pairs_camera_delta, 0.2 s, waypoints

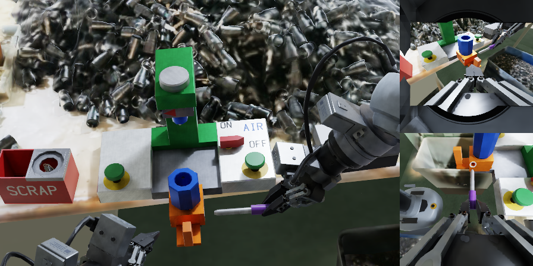R 111 126 972, -60 57 56, -4 -72 69, 16. L -68 158 898, 51 -26 82, 84 35 -42, 0. Camera 850, -7 -68 -73

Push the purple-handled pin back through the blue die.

R: position x=-2 y=-4 z=-1 rotation rx=+0.3 ry=-0.1 rz=+0.2 grip=-16 | L: position x=+30 y=+21 z=+4 rotation rx=-2.9 ry=-2.5 rz=-0.1
